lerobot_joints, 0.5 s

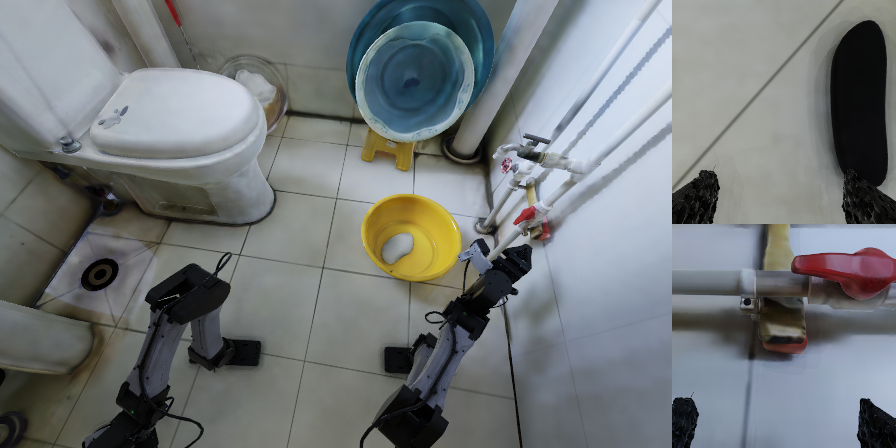R joints -37 38 24 13 10 -90, 224 -492 275, 68 -73 -3, 2 -2 100, 79. L joints 153 66 29 -22 17 25, -214 448 61, -30 49 -82, 84 54 1, 62. Camera -123 -41 972, 52 2 -86, 4 -100 1
{"right_j1.pos": -36.9, "right_j2.pos": 37.6, "right_j3.pos": 23.5, "right_j4.pos": 12.8, "right_j5.pos": 9.7, "right_j6.pos": -90.0, "right_grip.pos": 84, "left_j1.pos": 153.0, "left_j2.pos": 65.5, "left_j3.pos": 28.9, "left_j4.pos": -21.9, "left_j5.pos": 16.9, "left_j6.pos": 25.3, "left_grip.pos": 66}

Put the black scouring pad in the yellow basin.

{"right_j1.pos": -38.5, "right_j2.pos": 47.7, "right_j3.pos": 26.8, "right_j4.pos": 19.7, "right_j5.pos": 8.1, "right_j6.pos": -90.0, "right_grip.pos": 85, "left_j1.pos": 143.9, "left_j2.pos": 66.7, "left_j3.pos": 28.2, "left_j4.pos": -18.3, "left_j5.pos": 13.0, "left_j6.pos": 18.6, "left_grip.pos": 66}
